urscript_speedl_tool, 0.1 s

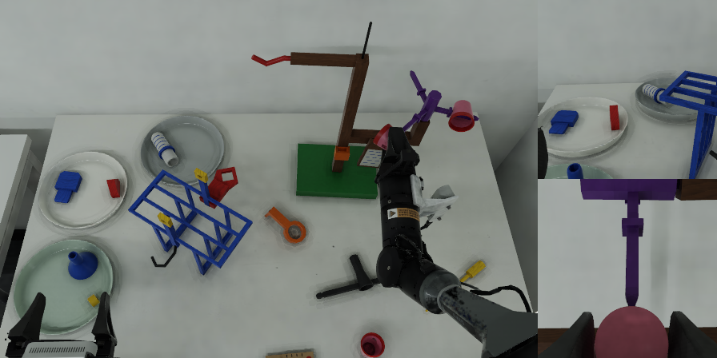R 206 667 453, 4 -1 100, -3 100 2, 37. L -294 713 195, -2 8 100, 100 2 2, 89. Camera 912, 0 87 50, 100 0 0

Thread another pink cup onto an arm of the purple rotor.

speedl(in_tool([0.013, -0.003, 0.017, 0.00, 0.00, 0.00]), a=5) # right
rq_move(177) # right
speedl(in_tool([0.000, 0.000, 0.000, 0.00, 0.00, 0.00]), a=5) # left
rq_move(0) # left
